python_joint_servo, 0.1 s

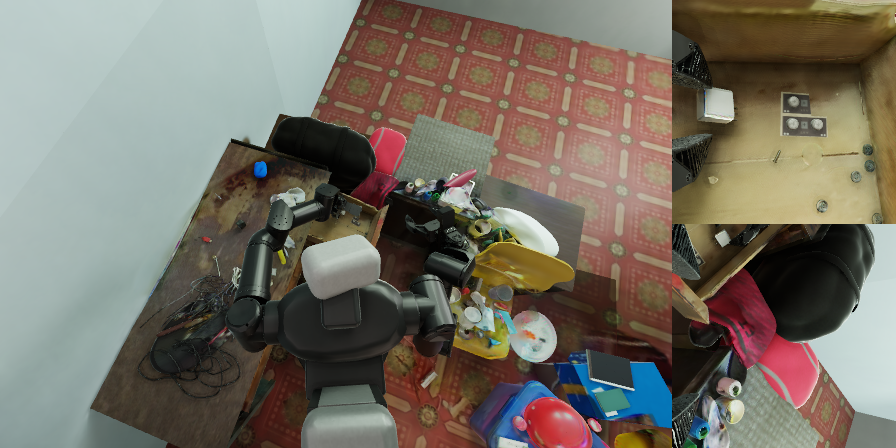R joints 19 -8 -27 -153 17 70 59, 381 -332 122, 78 23 -58, 29 -96 1, 92. L joints 110 178 66 -51 13 20 -42, 502 -35 -150, 11 -16 -98, -85 49 -17, 38. Camera 4 3 1162, 31 -1 -95, -7 -100 -1
right.servo_j([0.325, -0.140, -0.472, -2.664, 0.301, 1.215, 1.034])
right.gripper.move(0.092)
left.servo_j([1.917, 3.108, 1.157, -0.885, 0.231, 0.350, -0.739])
left.gripper.move(0.038)

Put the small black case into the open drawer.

left.servo_j([1.919, 3.107, 1.162, -0.886, 0.224, 0.352, -0.739])
left.gripper.move(0.039)
